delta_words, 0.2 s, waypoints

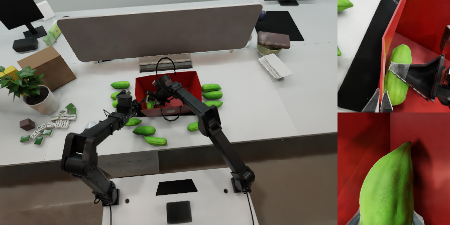R -125 883 591, -69 71 9, 72 69 9, 45. L -184 809 527, 17 65 74, 81 -53 27, 3. Camera 918, -2 86 50, 100 2 0

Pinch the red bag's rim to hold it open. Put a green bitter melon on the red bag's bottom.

R left 5 up 5 tipaway 1 ccw 1 tipleft 1 close 45 L right 0 tipaway 0 close 3
